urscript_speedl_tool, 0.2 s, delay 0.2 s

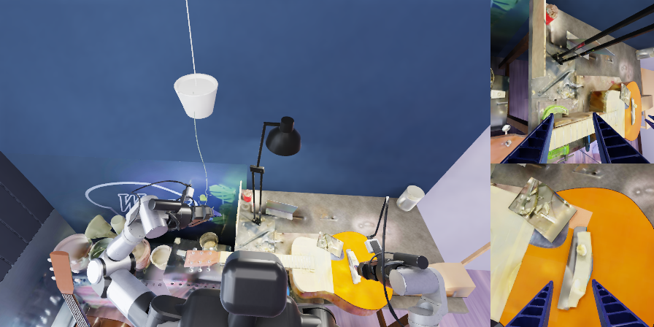R 476 966 366, -11 84 54, 98 0 19, 46. L -97 865 512, 61 66 44, 74 -67 -3, 47. Camera 1157, 2 73 68, 100 -3 0

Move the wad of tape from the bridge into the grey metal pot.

speedl(in_tool([-0.018, 0.008, -0.003, -0.02, -0.06, -0.03]), a=5) # right
rq_move(145) # right
speedl(in_tool([-0.012, 0.027, 0.001, -0.01, -0.05, -0.08]), a=5) # left
rq_move(144) # left
